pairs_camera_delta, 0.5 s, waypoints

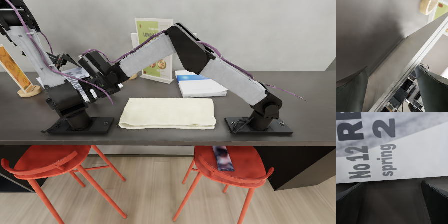R -320 -81 609, -64 0 77, 68 -47 57, 87. L -480 -206 660, 69 30 65, 49 -86 -12, 69. Camera 343, 0 -77 -64

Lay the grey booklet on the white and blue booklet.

R: position x=+1 y=-7 z=+3 rotation rx=+0.0 ry=+1.0 rz=+2.1 grip=+1 | L: position x=+31 y=-22 z=-56 rotation rx=+19.8 ry=+5.5 rz=+16.2 grip=-1
